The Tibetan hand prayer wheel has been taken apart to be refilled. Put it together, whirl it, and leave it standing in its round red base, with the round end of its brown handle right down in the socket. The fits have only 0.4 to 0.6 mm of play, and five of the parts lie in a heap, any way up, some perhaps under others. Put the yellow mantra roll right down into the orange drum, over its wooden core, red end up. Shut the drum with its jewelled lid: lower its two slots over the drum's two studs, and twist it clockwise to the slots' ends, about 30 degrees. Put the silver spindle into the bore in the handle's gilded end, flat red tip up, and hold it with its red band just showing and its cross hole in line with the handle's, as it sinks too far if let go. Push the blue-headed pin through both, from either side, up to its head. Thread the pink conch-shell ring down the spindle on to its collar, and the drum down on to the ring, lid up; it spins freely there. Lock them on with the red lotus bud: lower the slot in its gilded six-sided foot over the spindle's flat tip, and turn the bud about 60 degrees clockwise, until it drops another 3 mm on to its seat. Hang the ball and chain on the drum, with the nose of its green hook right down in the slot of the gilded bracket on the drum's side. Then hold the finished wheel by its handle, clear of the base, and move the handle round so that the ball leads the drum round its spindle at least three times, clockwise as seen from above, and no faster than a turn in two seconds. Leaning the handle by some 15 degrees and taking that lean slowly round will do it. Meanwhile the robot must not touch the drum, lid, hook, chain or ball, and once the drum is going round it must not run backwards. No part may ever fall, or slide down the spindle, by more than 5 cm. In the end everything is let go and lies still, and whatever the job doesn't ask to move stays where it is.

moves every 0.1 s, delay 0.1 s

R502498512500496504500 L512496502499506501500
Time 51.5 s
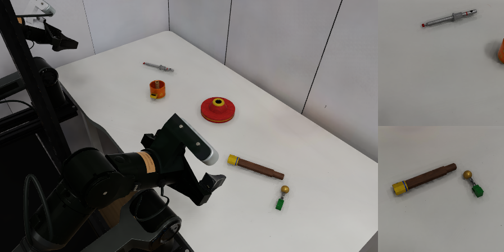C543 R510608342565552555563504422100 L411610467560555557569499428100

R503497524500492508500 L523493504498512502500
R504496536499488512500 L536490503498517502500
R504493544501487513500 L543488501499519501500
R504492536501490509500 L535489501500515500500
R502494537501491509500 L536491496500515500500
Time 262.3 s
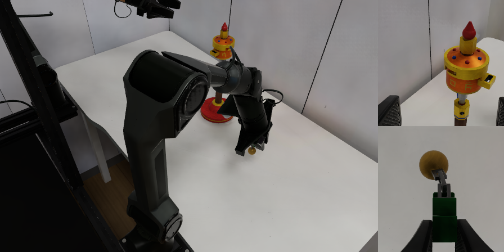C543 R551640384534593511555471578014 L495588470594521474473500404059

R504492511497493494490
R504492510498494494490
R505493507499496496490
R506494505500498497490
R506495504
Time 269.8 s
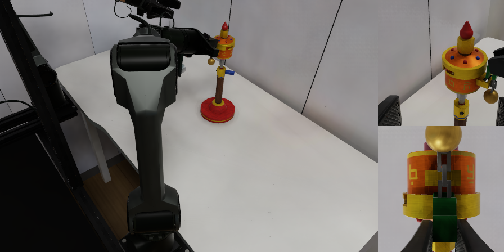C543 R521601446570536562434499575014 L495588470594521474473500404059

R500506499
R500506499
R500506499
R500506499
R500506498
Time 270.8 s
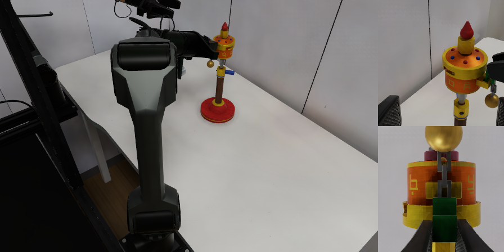C543 R521603447570536562434499575014 L495588470594521474473500404059

R500506499499500501490
R500506498
R500506498
R500507498
R500506498
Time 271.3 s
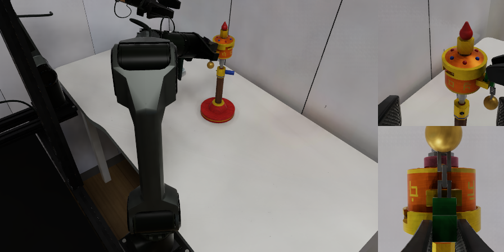C543 R521604447570537562434499575014 L495588470594521474473500404059

R500506498
R500505499
R500504499
R500503499
R500503498
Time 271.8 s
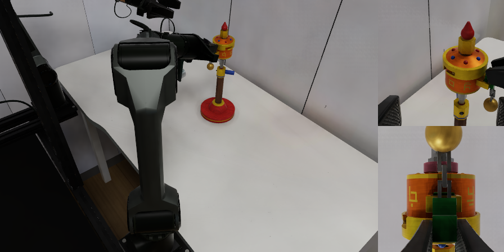C543 R521605447570537561434499575014 L495588470594521474473500404059

R500502498
R501502499
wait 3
R500501499500500500520
R500501499500500500520
R500501499500500500515
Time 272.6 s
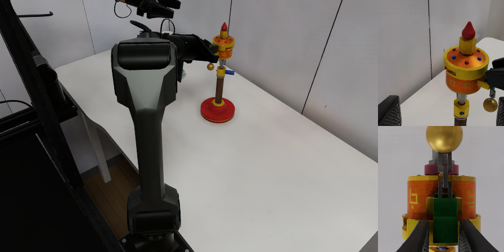C543 R521606446570537561434500575025 L495588470594521474473500404059

hold
R499498501
R499498501
R499498501
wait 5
R495496495 L510510496499502499500
R489493490499500501500 L521520492498505499500
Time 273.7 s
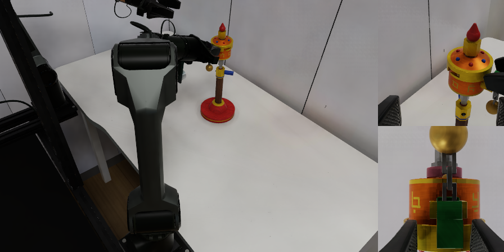C543 R521606446570537561434500575033 L495588470594521474473500404059

R488493489 L521521492497505498500
R489498483497501502500 L523523489497505498500
R492504477495502503500 L524523487497505497500
R493508474493502503500 L526527486497505497500
R495513471491502505500 L525530487498504497500
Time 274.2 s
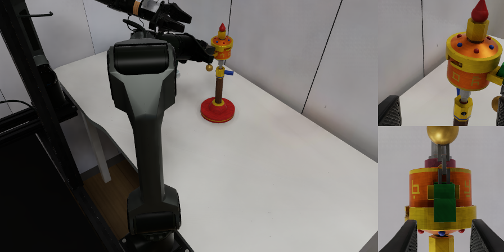C543 R517604442568540562433499574033 L504600468593520469469497405059

R497518469489501507500 L525530487499503497500
R499522467488501509500 L524530487499503496500
R499517477491501507500 L516517490499502497500
R499518479491500508500 L514518490499502497500
R500521476491500509500 L515522489
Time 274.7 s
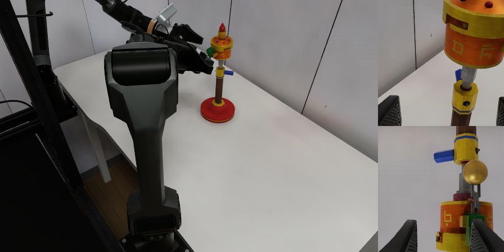C543 R515609432565552556434502575033 L512614465592520467467495406059

R500524471489500510500 L518529487500501498500
R500519479492501508500 L513520489
R498518479492500509500 L512520490501500498500
R497519477492500510500 L512524489501500498500
R497523473491500512500 L513531488502500498500
